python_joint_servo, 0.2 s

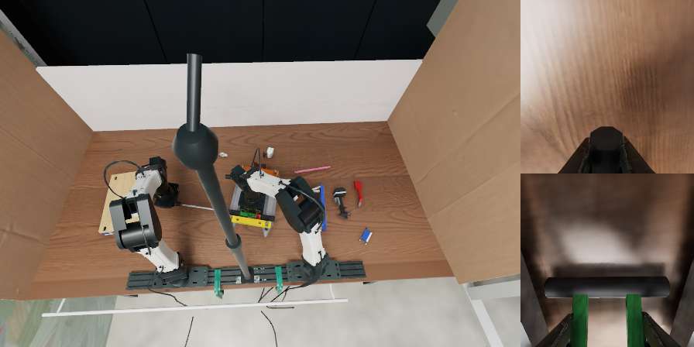R joints 39 112 75 -55 -4 52, 254 -25 39, -9 3 -100, -22 -98 -1, 42. L joints 11 98 63 -54 1 -67, 290 304 65, 2 -1 -100, 98 -21 2, 18. Camera -149 -35 1010, 51 -3 -86, -5 -100 0
right.servo_j([0.689, 1.961, 1.306, -0.963, -0.077, 0.906])
right.gripper.move(0.042)
left.servo_j([0.194, 1.706, 1.100, -0.948, 0.015, -1.173])
left.gripper.move(0.018)

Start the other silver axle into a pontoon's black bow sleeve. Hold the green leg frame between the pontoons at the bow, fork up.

right.gripper.move(0.000)
left.servo_j([0.193, 1.697, 1.094, -0.947, 0.010, -1.176])
left.gripper.move(0.000)
